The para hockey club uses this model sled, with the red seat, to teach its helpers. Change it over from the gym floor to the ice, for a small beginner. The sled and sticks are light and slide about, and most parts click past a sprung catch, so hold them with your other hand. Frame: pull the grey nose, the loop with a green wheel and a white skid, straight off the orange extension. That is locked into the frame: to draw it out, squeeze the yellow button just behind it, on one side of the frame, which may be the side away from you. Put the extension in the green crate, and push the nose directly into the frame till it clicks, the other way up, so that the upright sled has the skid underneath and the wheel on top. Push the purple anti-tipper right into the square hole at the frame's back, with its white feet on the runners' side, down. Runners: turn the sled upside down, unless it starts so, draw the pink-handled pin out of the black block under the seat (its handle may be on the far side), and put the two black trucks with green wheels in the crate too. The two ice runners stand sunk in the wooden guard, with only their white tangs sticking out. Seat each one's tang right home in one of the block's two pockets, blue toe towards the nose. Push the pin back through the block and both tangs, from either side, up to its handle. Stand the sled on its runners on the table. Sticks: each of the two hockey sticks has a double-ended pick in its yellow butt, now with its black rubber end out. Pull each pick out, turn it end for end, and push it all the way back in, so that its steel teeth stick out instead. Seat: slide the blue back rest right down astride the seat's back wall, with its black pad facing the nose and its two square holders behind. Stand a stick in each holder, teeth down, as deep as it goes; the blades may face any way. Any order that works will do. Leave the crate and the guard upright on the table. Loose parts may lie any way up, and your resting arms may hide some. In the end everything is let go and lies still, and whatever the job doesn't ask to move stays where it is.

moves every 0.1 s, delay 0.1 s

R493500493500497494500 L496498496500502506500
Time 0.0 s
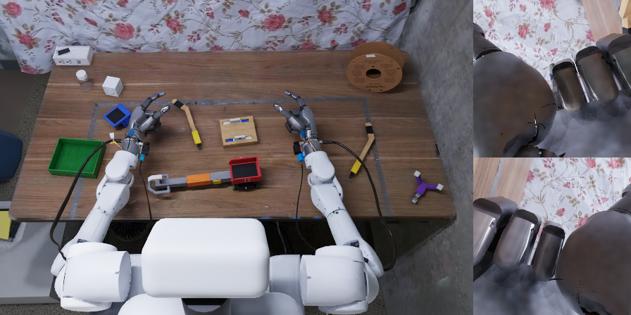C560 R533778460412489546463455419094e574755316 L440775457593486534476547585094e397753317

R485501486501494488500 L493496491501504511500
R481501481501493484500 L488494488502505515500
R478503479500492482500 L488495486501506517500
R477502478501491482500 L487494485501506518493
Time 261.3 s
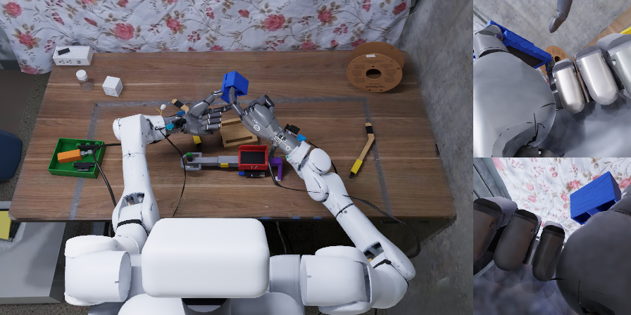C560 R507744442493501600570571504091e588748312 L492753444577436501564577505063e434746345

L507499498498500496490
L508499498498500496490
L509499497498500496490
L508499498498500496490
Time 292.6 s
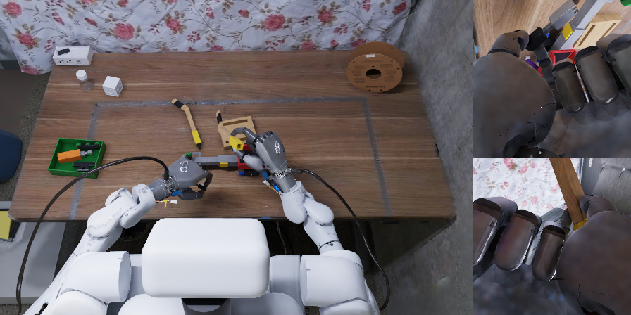C560 R494750407412515545477570433012e568761293 L471788385517598511538483591009e387749278

L495524507498499505493
L491530510499499507493
L491534510498499507493
L495522507499499504493
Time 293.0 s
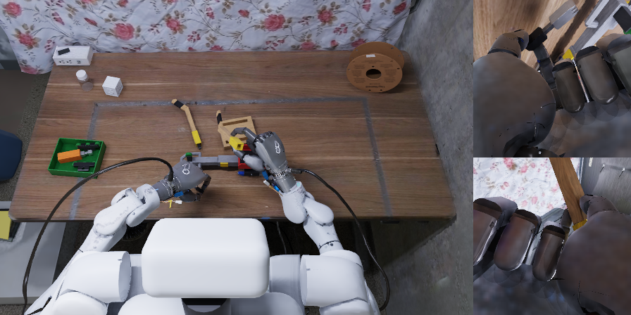C560 R494750407412515545477570433012e568761293 L469799388509599509539488591009e388750281

L496519506499499503493
L496520505
L496520505499499503493
L497512503
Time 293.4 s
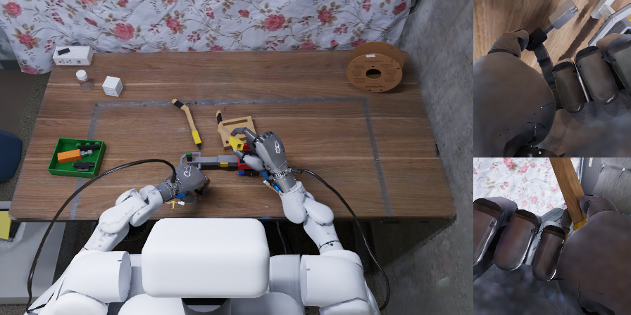C560 R494750407412515545477570433012e568761293 L467806389505600508538491592009e388751283

L499509502
L498511503
L498511502
L498509501
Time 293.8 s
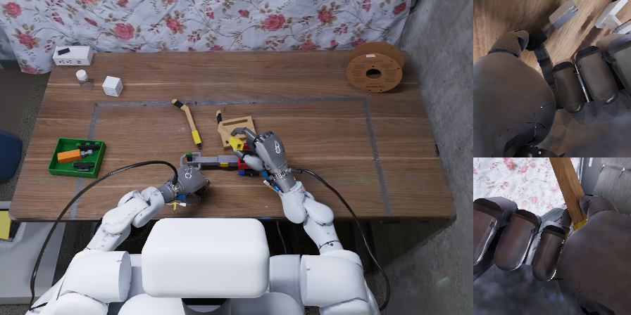C560 R494750407412515545477570433012e568761293 L467810390505600508538491592009e389752284

L499508501
L499509501
L499508501
L498504501500500501515
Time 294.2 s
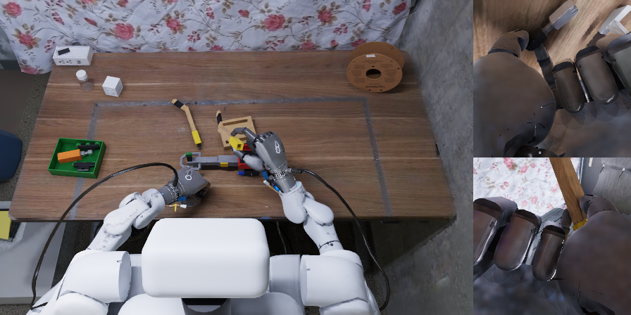C560 R494750407412515545477570433012e568761293 L467813390505600508538491592009e389752284

L499500501500500501515
L499499502500500501509
L499499502
hold
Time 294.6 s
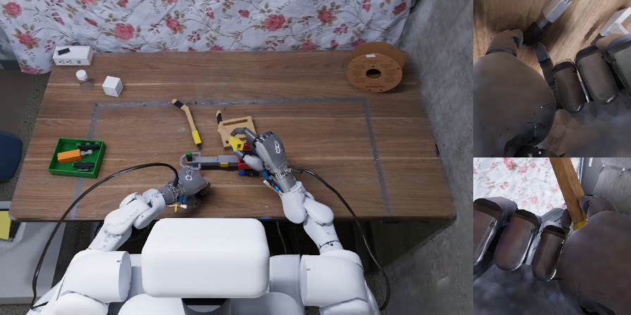C560 R494750407412515545477570433012e568761293 L467813390504600508538491592019e389752284

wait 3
L495486501499500498500
L490472502498500496500
L481479509497499494521
L477493512496499493521
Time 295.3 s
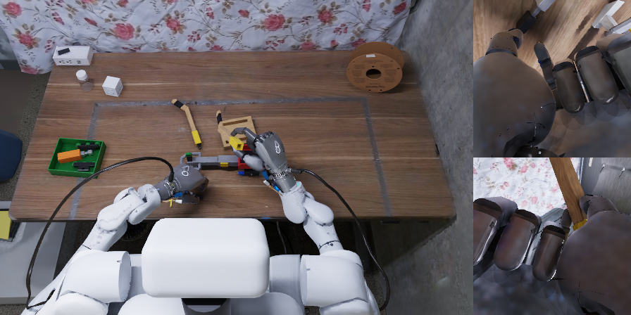C560 R494750407412515545477570433012e568761293 L465805390512599504538492592030e387750286

L476501513496499494509
L480501511497499496500
L484501509498500497512
L488501507498500496512
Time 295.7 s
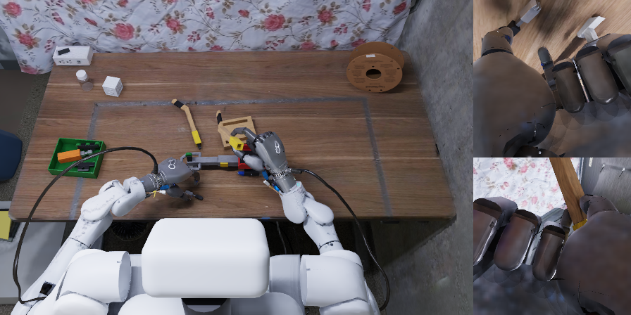C560 R494750407412515545477570433012e568761293 L459805394519598499537494593044e384748289

L489501506498499497506
L490501505498499498500
L491500505498500497500
L491500506499500497500
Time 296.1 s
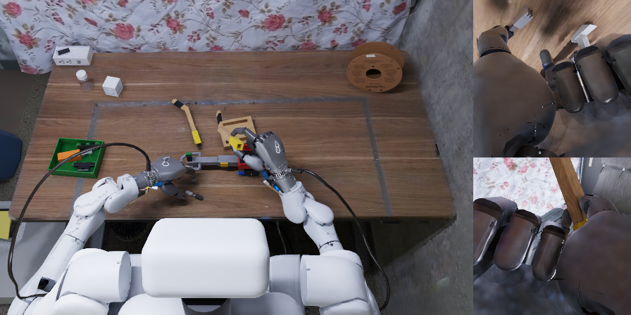C560 R494750407412515545477570433012e568761293 L456805395524597496537495593049e383747291

L491501505
L495501503
L498500501
hold
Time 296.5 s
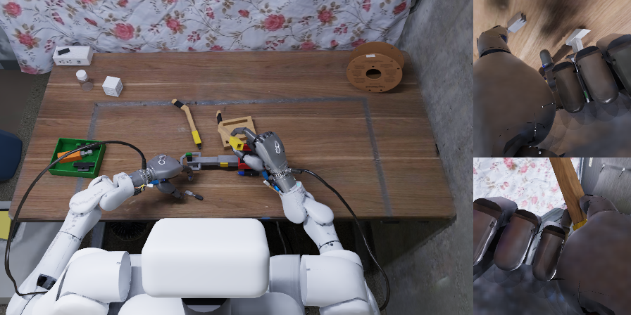C560 R494750407412515545477570433012e568761293 L454805397525597496536494593049e382747292

hold
hold
L501506498499498499488
L503512497499496499488
L504516495499495500479
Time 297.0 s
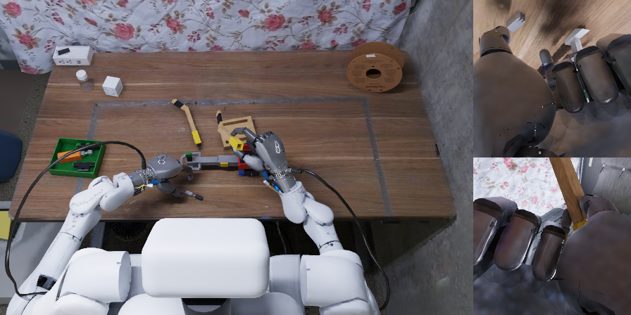C560 R494750407412515545477570433012e568761293 L454807397526597497534494594039e383747291

L506514493499496500484
L506511494500496500500
L504508495
L504507496
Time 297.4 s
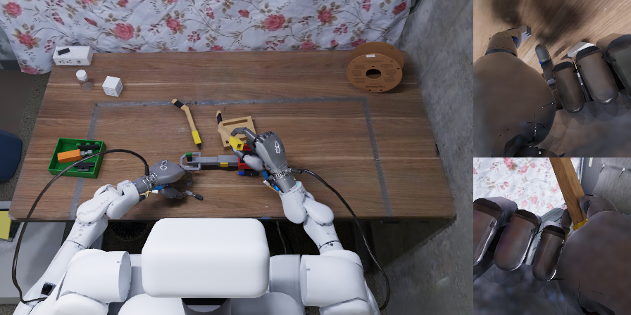C560 R494750407412515545477570433012e568761293 L455811395526597498529495596022e385749288

L503507498
L502508499
L501507500499499499478
L501507500500499499478
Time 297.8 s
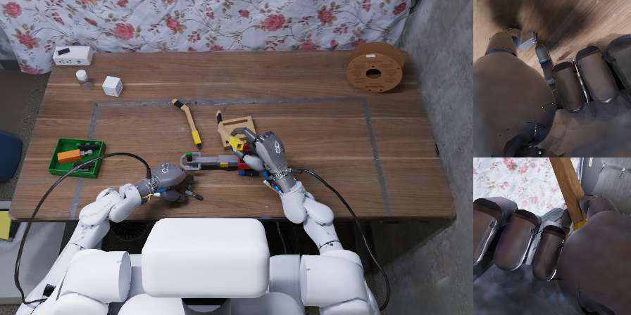C560 R494750407412515545477570433012e568761293 L456814395526596498528495596009e386750287

L501505500500500500493
L500504498499500501493
L500504498499500501493
L500504498
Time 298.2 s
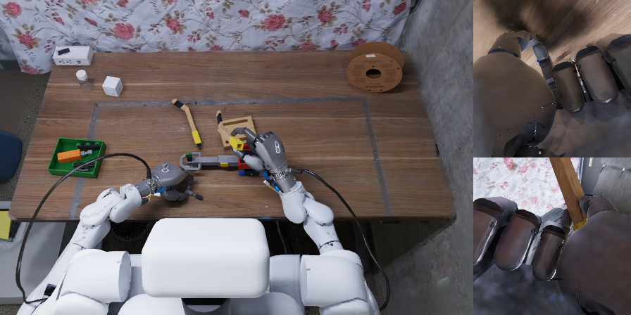C560 R494750407412515545477570433012e568761293 L456814395527596498528494596009e386750287

L500504498
L500504498
L500504498
L499504498
L499504498
L500504498
L500489498
L500474499500501502493
L500474502
L501473508506502504493
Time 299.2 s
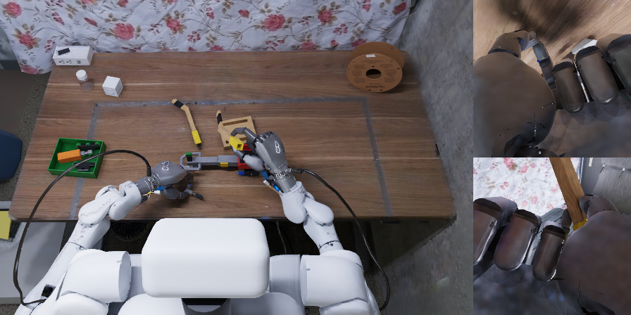C560 R494750407412515545477570433012e568761293 L456807395525597498529494595009e385749287

L502470510509504507493
L504472509508504505493
L504472513509504506493
L504470517512506510493
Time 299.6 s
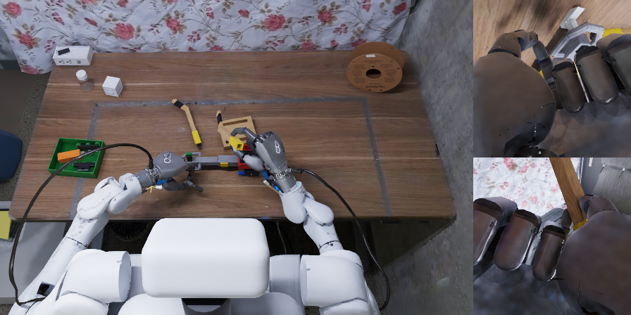C560 R494750407412515545477570433012e568761293 L457798398516598507535488593009e383747289

L505476512509504506493
L506475511509505506493
L504472515511506509493
L505475512508505506493
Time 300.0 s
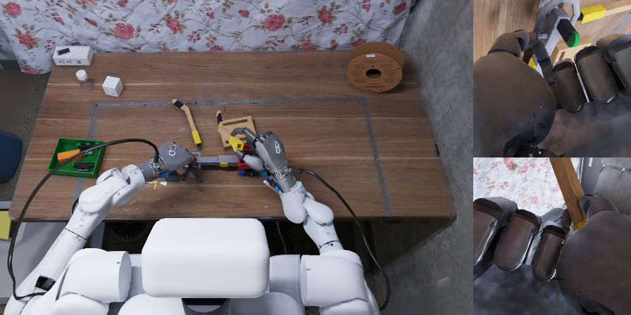C560 R494750407412515545477570433012e568761293 L458788404505598521544479588008e381746293

L505476511509505507493
L506472514512506510493
L507476511508504506493
L506476511508505506493
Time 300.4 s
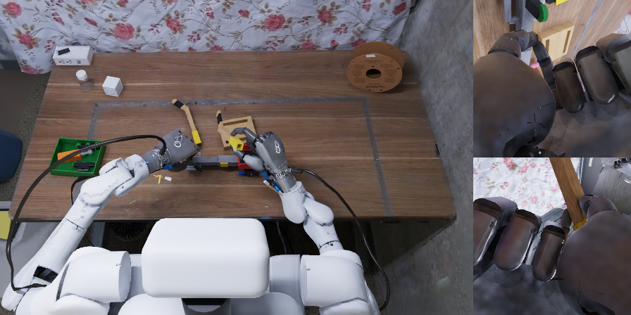C560 R494750407412515545477570433012e568761293 L460779409497595532551474582008e379744299

L505472514512507509493
L505476511509505506493
L506476510509505506493
L506472514511506509493
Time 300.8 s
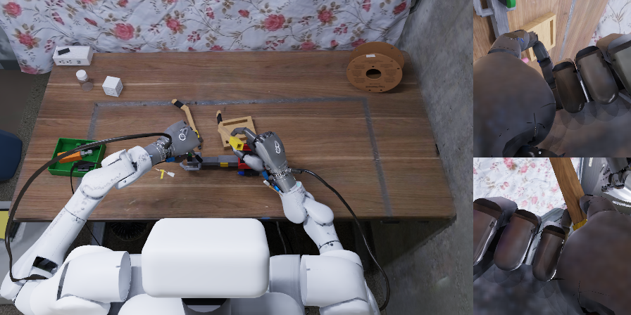C560 R494750407412515545477570433012e568761293 L461771413489589544560470574008e378742305

L506477510508504506493
R495502507496498497490 L505476511509505507493
R491504513492496494490 L505472514512506510493
R494498510495498496490 L505476511509504506493
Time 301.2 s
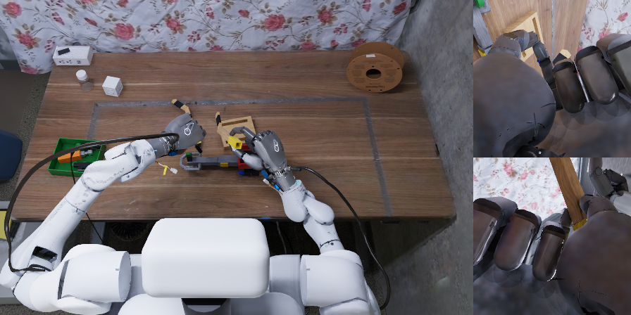C560 R492751410412522542482567428012e569761294 L462761419483580557569468565008e377739311

R491499512493497495490 L506476510508505506493
R487504517488495492490 L505472514511507510493
R492499512493496495490 L504476512509505507493
R491498512493496495490 L506475511509505506493
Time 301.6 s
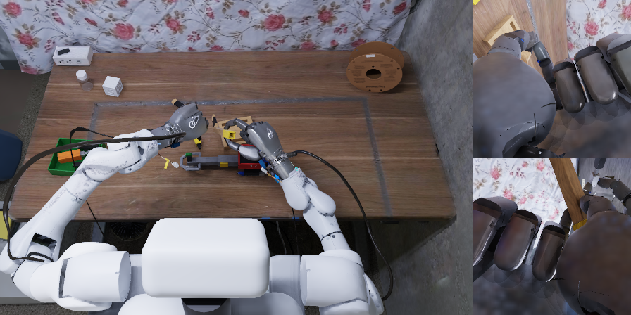C560 R489752415412533534491559420012e571760298 L464752423480571567576468557008e376736318

R486505517488495491490 L506472514512506509493
R491498513493496494490 L505477510509504506493
R491497513494496495490 L506477509508505507493
R486505517489495492490 L506472513511506510493
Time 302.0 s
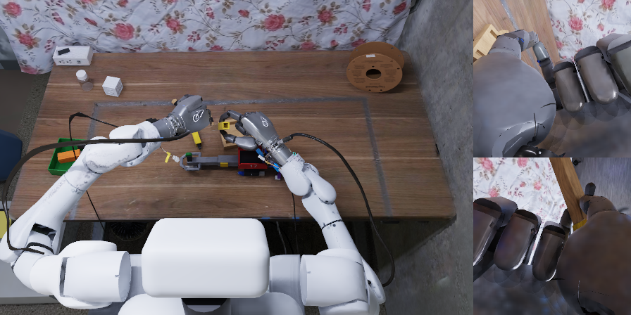C560 R485755420415546523502547412012e572759304 L466744427477560577583470548008e376732324

R490500513493496495490 L505476511509504506493
R490497513493496495490 L505476510509505506493
R487505518488495491490 L506472513511507510493
R491499514493497494490 L504477510508504507493
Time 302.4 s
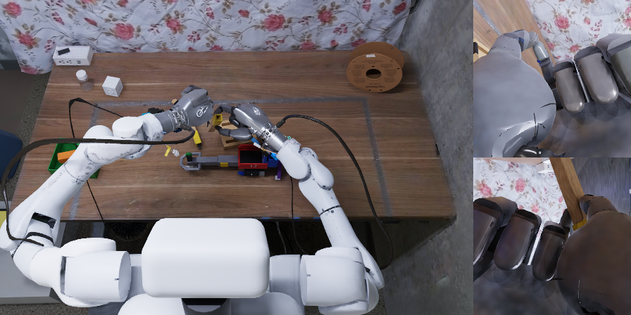C560 R480757427419558509512532406012e572756313 L467734433477545586589475537008e376728330

R490497514494496495490 L504478511508504506493
R488504514490495493490 L504477512509505508493
R489499515492496495490 L504478510508504507493
R489498514493497495490 L503488508507503505493
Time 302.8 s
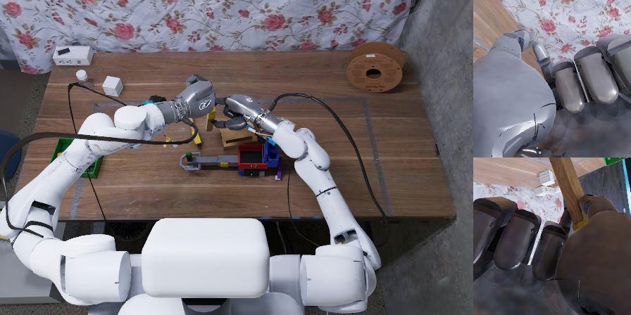C560 R477757432424565499519521404012e571753324 L469725437478533592593480530008e376724335

R489502513492497494490 L503498506505503504493
R490499512493496495490 L503502504503503503493
R492499510495497497490 L502501503503502502493
R495499506497499498490 L501500502
